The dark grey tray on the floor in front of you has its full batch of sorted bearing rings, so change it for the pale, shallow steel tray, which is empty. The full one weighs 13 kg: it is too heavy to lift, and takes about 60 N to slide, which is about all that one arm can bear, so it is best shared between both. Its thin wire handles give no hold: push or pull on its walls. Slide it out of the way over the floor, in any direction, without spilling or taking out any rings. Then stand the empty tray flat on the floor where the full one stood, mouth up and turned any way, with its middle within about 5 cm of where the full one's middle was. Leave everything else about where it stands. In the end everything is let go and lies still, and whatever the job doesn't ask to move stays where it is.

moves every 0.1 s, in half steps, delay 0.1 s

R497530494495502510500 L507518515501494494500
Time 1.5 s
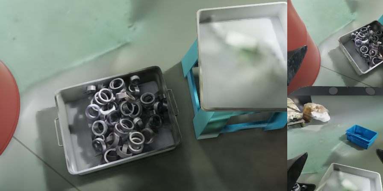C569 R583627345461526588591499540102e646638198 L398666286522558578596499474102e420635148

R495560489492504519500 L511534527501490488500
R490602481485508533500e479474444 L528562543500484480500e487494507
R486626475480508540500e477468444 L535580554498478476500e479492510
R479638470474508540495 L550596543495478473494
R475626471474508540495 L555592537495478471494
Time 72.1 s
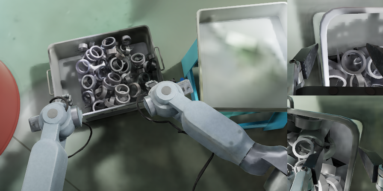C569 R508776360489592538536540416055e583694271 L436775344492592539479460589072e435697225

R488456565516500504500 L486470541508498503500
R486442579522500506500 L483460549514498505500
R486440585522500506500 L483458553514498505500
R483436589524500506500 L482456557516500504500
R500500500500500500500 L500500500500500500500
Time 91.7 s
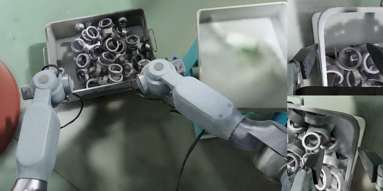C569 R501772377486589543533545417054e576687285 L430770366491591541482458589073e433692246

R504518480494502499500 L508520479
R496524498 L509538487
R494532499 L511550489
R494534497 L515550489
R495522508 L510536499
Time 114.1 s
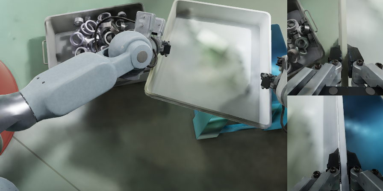C569 R589723355497579562598514486007e648653239 L515722380530580553594485470007e419646288

hold
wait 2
R471500489500496500495 L468502477500496498494
R442500476500492500495 L436502456500492498494
R413504462500488502495 L404504432498488500494
R402506456500486500495 L395500424500486500494
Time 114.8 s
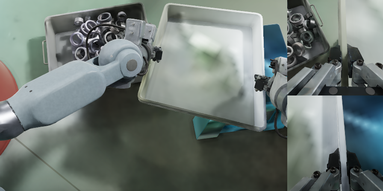C569 R579723351495578562598514491006e646657239 L504723372528580554595484474007e410645280

R394506454498486500495 L387500419500486500494
R394506454498486502495e470544521 L389500419500486500494
R394506456498486502495e470542523 L391498421500486502494
R394504454498484500495 L391498421500486502494
R392504453498484500494 L389500419500486500494e439478384
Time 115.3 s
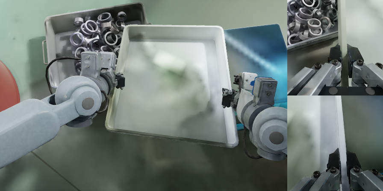C569 R553723341487578561599515502007e638669243 L476723352521580556598484486007e391640257

R392504453498484500494 L391500419500486500494e447476378
R392508455500484500494 L391504419500484500494
R394510458500484500495e451542533 L393506421502484500494
R402538458498484500495e457532532 L401534426500486500494
R409562463498484500494 L410558431500486500494
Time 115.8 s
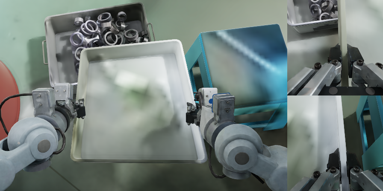C569 R527725331479577560598515515007e626681248 L449726333514579560599484498007e381633232

R435594470496490500494 L435588449498490500494
R454612475496494500495 L453608467498494502494
R474622481 L472618481e511552507
R481626484496496498494 L478622482496496500494e515564509
R483624488496496498494 L481620486496494500493
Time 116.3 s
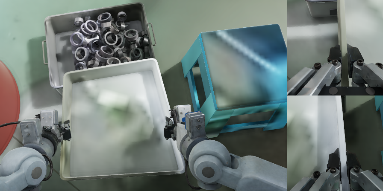C569 R517751328476577558597515520007e618687248 L439751325510579560599485503007e381637228

R485624489 L483616492
R487610491498496500494 L484604498
R489598491 L486592499
R490592497e463524486 L487584505e528560505
R490588501e457526488 L487582511e530562501
